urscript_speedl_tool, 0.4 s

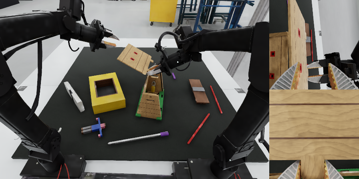R 67 350 531, -81 56 15, 22 7 97, 19. L -81 238 583, 81 41 41, 49 -87 -10, 28. Camera 563, 0 65 76, 100 0 0

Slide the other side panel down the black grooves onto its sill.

speedl(in_tool([0.004, 0.001, -0.001, 0.00, 0.01, -0.01]), a=5) # right
rq_move(255) # right
speedl(in_tool([0.002, 0.001, 0.001, 0.00, 0.01, 0.01]), a=5) # left
rq_move(176) # left
